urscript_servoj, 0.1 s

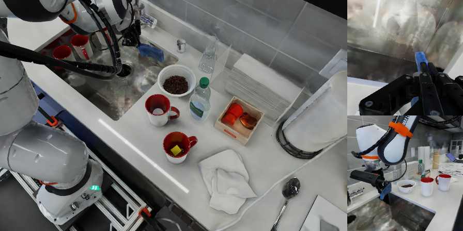R joints 24 17 3 -130 -31 149 122, 513 228 89, 21 -17 -96, 92 37 14, 5. Camera 82 -335 822, 34 29 -90, 66 -75 1
servoj([0.4153, 0.2885, 0.0508, -2.2632, -0.5395, 2.6063, 2.1214])
rq_move(241)

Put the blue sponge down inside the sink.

servoj([0.4437, 0.3476, 0.0461, -2.2839, -0.5704, 2.6450, 2.1910])
rq_move(255)
